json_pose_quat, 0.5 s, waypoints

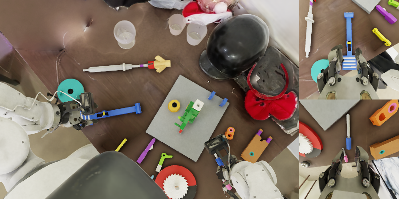R 370 -194 47, 3 19 -98, 95 -32 -3, 34. L 188 248 55, 58 -42 -70, -59 -81 -1, 36. Camera 203 -3 1264, 13 12 -98, 69 -72 0
{"right": {"position": [0.370, -0.194, 0.047], "rotation": [0.067, -0.810, -0.579, -0.067], "gripper": 0.034}, "left": {"position": [0.188, 0.248, 0.055], "rotation": [0.118, 0.876, -0.289, 0.368], "gripper": 0.036}}

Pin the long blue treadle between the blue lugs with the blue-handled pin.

{"right": {"position": [0.368, -0.189, 0.020], "rotation": [0.068, -0.810, -0.580, -0.064], "gripper": 0.000}, "left": {"position": [0.189, 0.248, 0.055], "rotation": [0.117, 0.876, -0.292, 0.365]}}
